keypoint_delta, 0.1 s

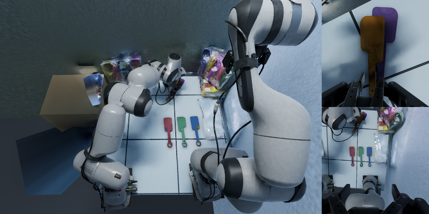R 293 569 463, 0 100 0, 100 0 7, 90. L 65 1162 771, -2 100 -2, 92 1 -39, 29. Camera 1183, -1 88 48, 100 1 0

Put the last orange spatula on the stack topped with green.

R500500500 L502508506501499505509500503
